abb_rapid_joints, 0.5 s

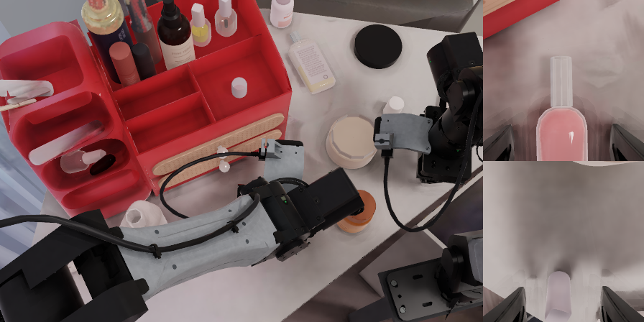R joints -4 73 38 -54 0 -72, 178 -323 30, 0 0 -100, 92 -38 0, 53. L joints -74 117 77 -36 -24 -56, 179 -81 15, 45 -11 -89, -27 -96 -2, 67. Camera -39 24 829, 34 -8 -94, -23 -97 0
T_ROB_R: MoveAbsJ [-4.4,73.5,37.5,-54.0,-0.1,-71.9], vmax, fine, tool0;
T_ROB_R: g_MoveTo 52.6;
T_ROB_L: MoveAbsJ [-74.3,117.5,77.5,-35.7,-23.8,-55.7], vmax, fine, tool0;
T_ROB_L: g_MoveTo 67.2;

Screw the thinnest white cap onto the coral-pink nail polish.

T_ROB_R: MoveAbsJ [-4.2,74.0,36.5,-53.4,0.5,-71.7], vmax, fine, tool0;
T_ROB_L: MoveAbsJ [-74.2,117.5,77.5,-35.6,-23.8,-55.7], vmax, fine, tool0;
T_ROB_L: g_MoveTo 67.6;
